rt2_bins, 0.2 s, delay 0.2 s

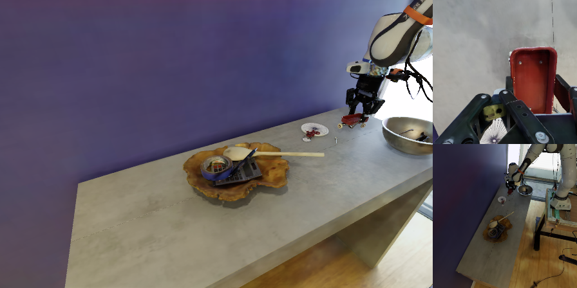R 536 -97 62, 1 0 -100, -98 19 -1, 50. Camera 146 739 442, 74 -39 -54, -49 -87 -4

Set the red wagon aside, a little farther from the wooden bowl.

0 128 127 126 128 128 128 226
